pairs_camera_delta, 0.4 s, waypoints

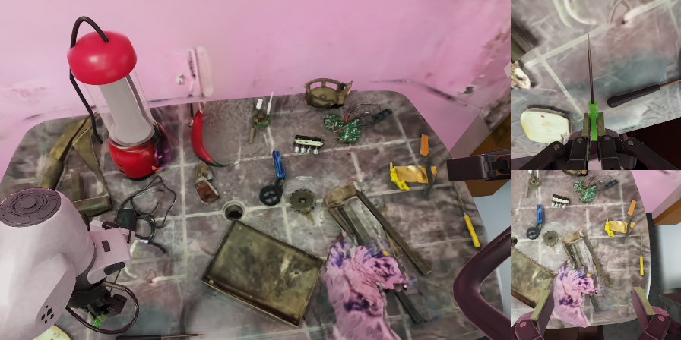R 311 -5 539, -6 6 100, 99 -11 7, 91. L -290 266 728, -6 65 76, 97 23 -12, 11. Camera 850, 0 -51 -86

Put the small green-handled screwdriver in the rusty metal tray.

L: position x=+161 y=-33 z=+10 rotation rx=-0.4 ry=-13.2 rz=-24.1 grip=-11
